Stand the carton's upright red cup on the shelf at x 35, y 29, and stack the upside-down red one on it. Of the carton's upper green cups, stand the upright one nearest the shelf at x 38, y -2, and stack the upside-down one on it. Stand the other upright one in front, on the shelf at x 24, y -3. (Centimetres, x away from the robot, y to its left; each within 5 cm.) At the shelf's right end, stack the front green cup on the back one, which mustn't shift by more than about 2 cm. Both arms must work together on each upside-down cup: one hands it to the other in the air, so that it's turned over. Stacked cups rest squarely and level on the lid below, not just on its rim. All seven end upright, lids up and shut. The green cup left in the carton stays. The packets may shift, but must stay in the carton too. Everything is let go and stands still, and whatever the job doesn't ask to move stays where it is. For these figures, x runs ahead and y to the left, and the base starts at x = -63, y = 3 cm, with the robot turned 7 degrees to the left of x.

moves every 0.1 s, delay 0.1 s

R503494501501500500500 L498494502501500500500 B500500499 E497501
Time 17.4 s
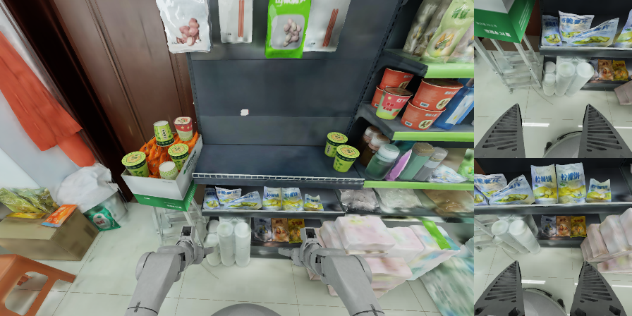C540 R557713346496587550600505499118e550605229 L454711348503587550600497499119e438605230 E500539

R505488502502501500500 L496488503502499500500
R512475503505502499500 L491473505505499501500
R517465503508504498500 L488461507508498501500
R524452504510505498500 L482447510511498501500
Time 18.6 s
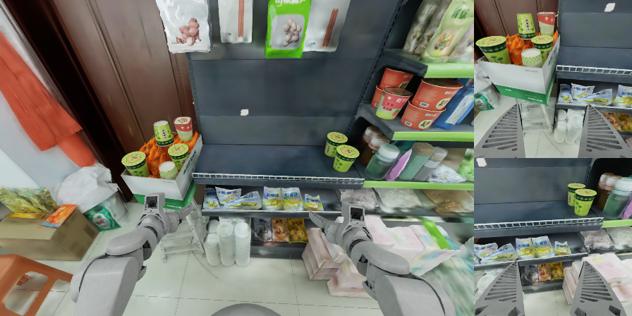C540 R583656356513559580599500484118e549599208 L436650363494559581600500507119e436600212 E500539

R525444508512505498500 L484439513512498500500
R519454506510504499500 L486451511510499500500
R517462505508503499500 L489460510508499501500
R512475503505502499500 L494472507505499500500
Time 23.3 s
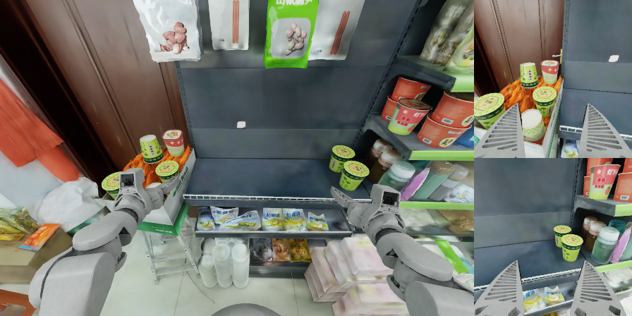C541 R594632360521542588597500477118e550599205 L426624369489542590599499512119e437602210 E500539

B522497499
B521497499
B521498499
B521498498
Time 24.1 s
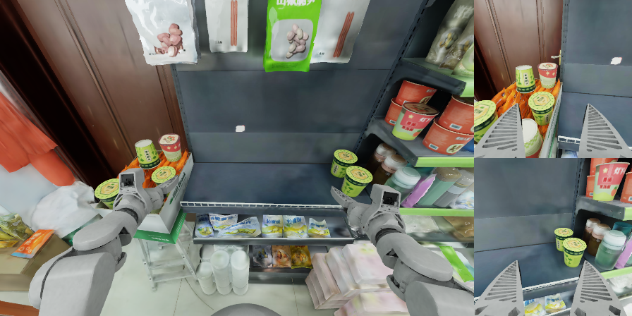C540 R597633360523542588597500475118e550600206 L429625371491542590599499511119e437603212 E500539

B522497499
B522498498
B522498498
B522498499
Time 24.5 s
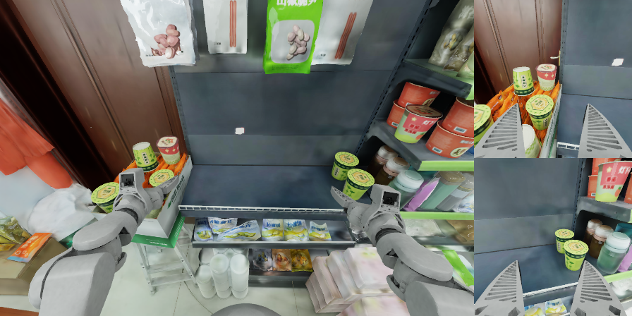C540 R596631357523542588597500475118e550599203 L429623368491542590599499510119e437601210 E500539

B521497499
B521497499
B521497499
B521497498
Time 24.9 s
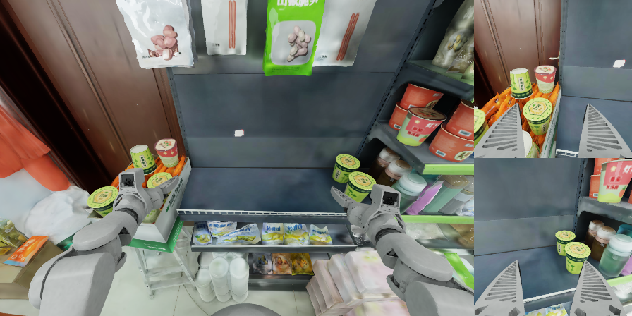C540 R595629357523542588597500475118e548597203 L428621369491542590600499510119e435599210 E500539

B522498498
B522498498
B517498499
B512498500
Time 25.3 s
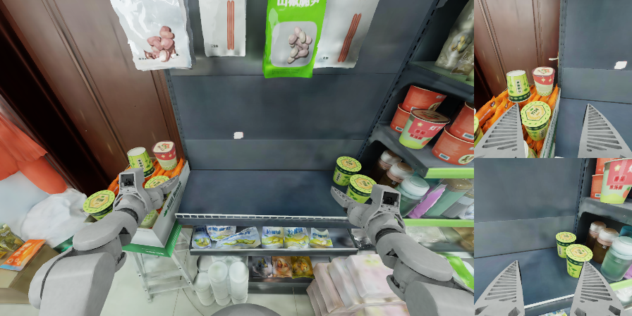C539 R599627361522542588597500475118e553595206 L432620371491542590599499511119e440598212 E500539

B507498500
hold
hold
hold
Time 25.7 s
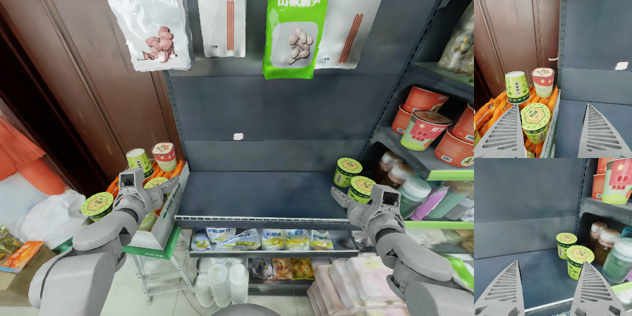C540 R599629357523542588597500475118e552597203 L432622369491542590600499510119e438599210 E500539

hold
R505503503
R511507506499501501500
R525515514497504501500
R535522520495506502500
R544526525495508502500
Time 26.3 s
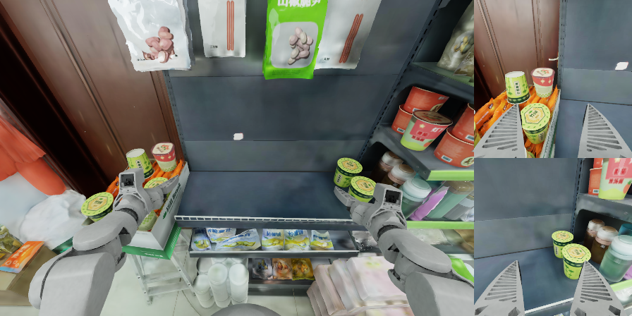C540 R606633360526545586596500471118e553600209 L432622369491542590600499510119e438599210 E500539

R549528528494508502500
R542525525495507503500
R534518522496506502500
R522512515497504501500
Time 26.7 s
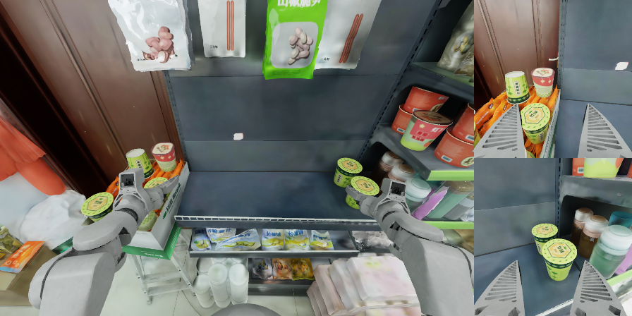C540 R623644368533552579592500462118e557605227 L432622369491542590600499510119e438599210 E500539

R515507509498502501500
R509504503
R503503501
R500502500
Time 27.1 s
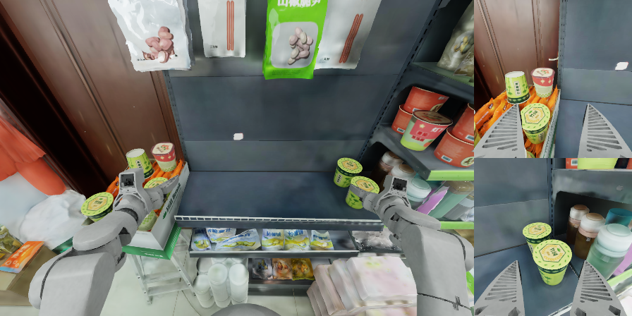C540 R629646371535553577591500459118e559606234 L432622369491542590600499510119e438599210 E500539

R500502500
R500502499
R500502499
R500502499
R500502499
R500502499
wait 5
R503504506
R505508511
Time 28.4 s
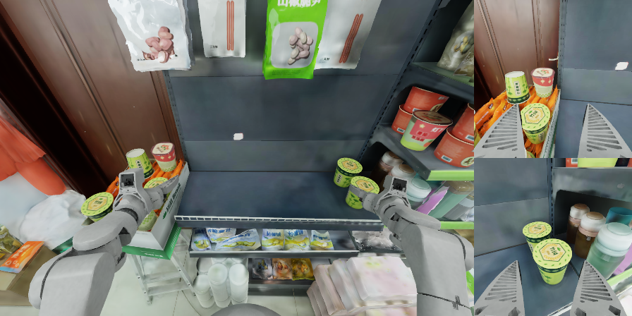C540 R629647372534554577591501459118e560606235 L432622369491542590600499510119e438599210 E500539

R509510519
R512512525
R513512526
R512510525
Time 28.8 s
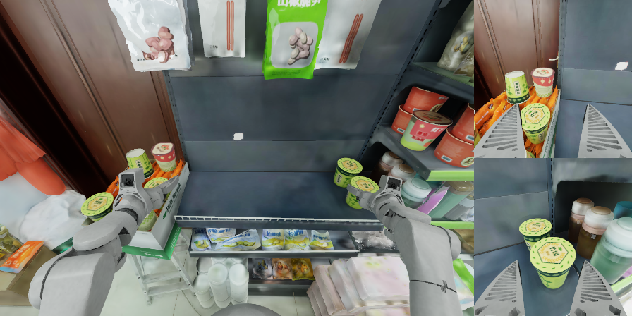C540 R632654378534555576591501459118e562606241 L432622369491542590600499510119e438599210 E500539

R509507520
R507504516
R504500510501500499495
R502498506501500499495
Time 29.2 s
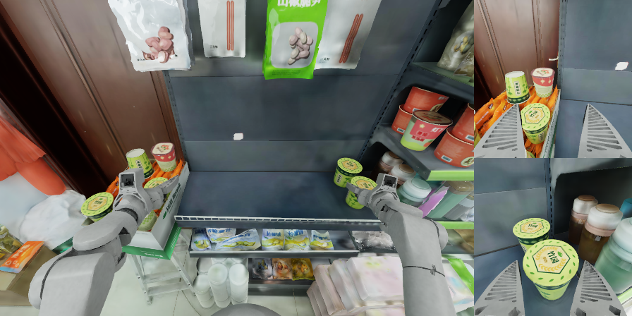C540 R635658384534555576591501459117e564605247 L432622369491542590600499510119e438599210 E500539

R501497503500500499492
R500497502500500499492
R500498501500500499492
R500498501500500499492
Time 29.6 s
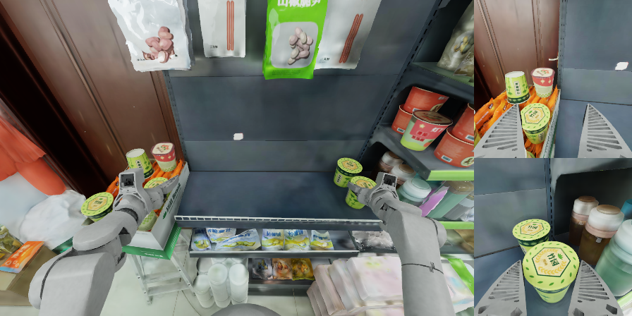C540 R635657385534555577591501459107e564605248 L432622369491542590600499510119e438599210 E500539

R500498501500500499495
R500498501500500499495
R500498501500500499506
hold
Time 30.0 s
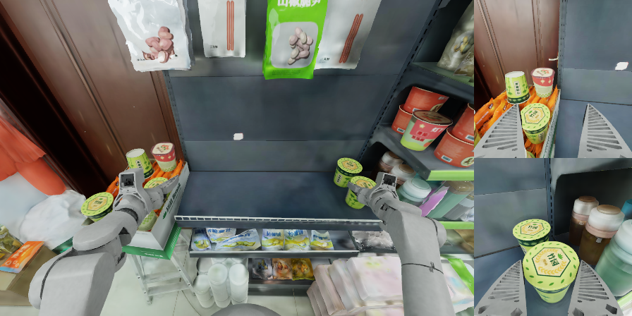C540 R635657386534555577591501459106e564605248 L432622369491542590600499510119e438599210 E500539

hold
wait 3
R500494500
R500489500
R500475500
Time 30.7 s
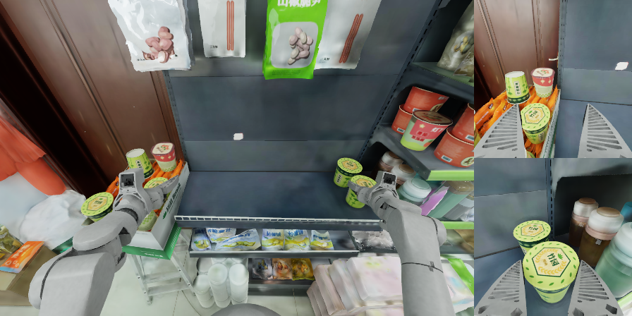C540 R635656386534554577591501459106e564605248 L432622369491542590600499510119e438599210 E500539

R501463500
R502448501 L496504500499502500500
R502440501 L492509501499503500500
R501444508 L484521502497507500500
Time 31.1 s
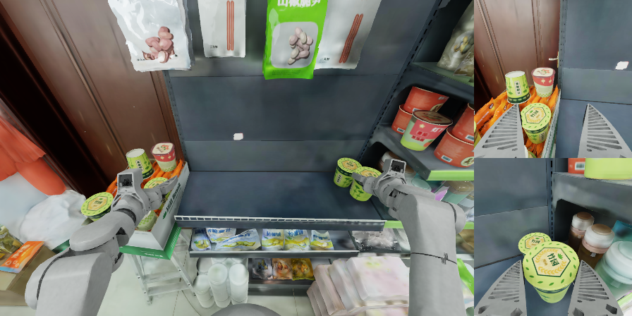C540 R635640386534555576591500459106e565604251 L430623369492543590600500509119e436599210 E500539

R500451514 L477529504496511500500
R498465527501501500500 L469535506495513501500
R496475537 L467538507494515501500
R495488547501502500500 L470533506495513501500
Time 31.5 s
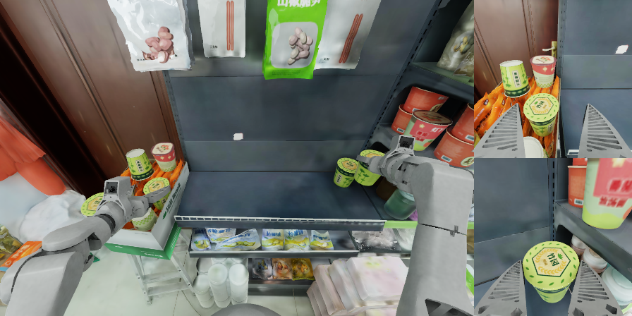C540 R635624393535554576591500458106e567601263 L420636370506548587600499493119e424596212 E500539

R497495552 L474526505496510501500
R495497548 L483516504498507500500
R497496539501501500500 L488509504499504500500
R499497526 L495503503
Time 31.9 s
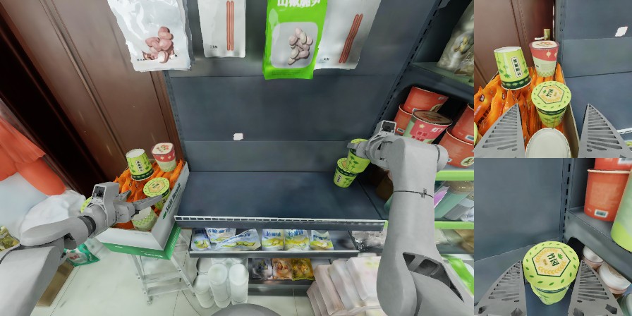C540 R633623410537555575590500456106e566595277 L411646371517553583598499481119e412592217 E500539

R498497518 L499499502
R499498509 L501498501
R500498504 L501498501
L501498501
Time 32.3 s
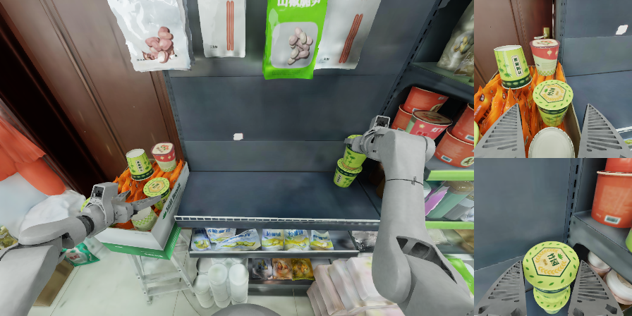C540 R633622416537554575590500456106e566592282 L410646371517553583598499480119e411591218 E500539

L501498501
L501498501
L501498501
hold
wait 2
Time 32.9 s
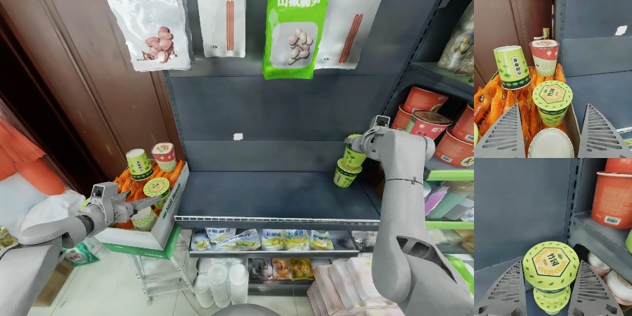C540 R633622416537554575590500456106e566592282 L411646371517553583598499480119e411591218 E500539

hold
R500504501 L501504506
R500509502 L502507512
R501511502 L504513521
R500512501 L502515527
R499511500 L502515528
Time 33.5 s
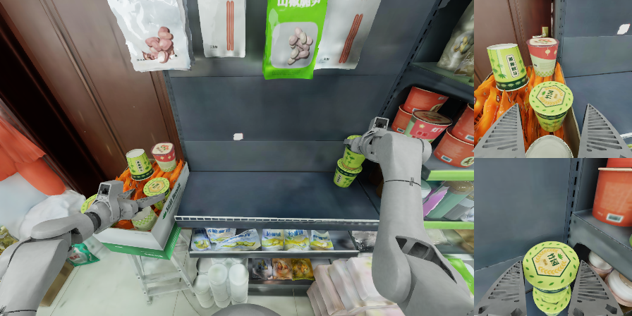C540 R634624417538554576589500455106e566592282 L413650377518553583598498480119e411592223 E500539

R499510499 L501514527
R499507499 L501511521
R498504499 L500508516
R498502499500500500514 L499505509500500501495
